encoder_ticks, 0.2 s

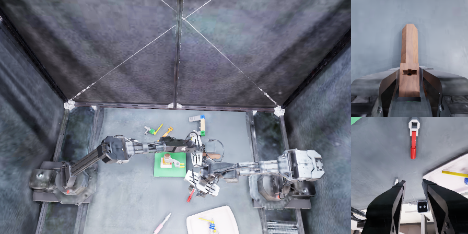R joints -2 0 29 18 48 104, -47 -94 108, -23 24 -94, -44 -89 -11, 23. L joints 17 46 -18 -21 25 31, 153 -166 15, 1 -62 -78, -100 -3 0, 24. Camera -214 17 1256, 43 -1 -90, 2 -100 3
2031,2046,2377,2252,2593,3234,23,2239,2575,1842,1804,2334,2397,24

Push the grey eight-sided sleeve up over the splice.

2031,2046,2377,2252,2593,3234,24,2238,2554,1836,1823,2358,2375,0
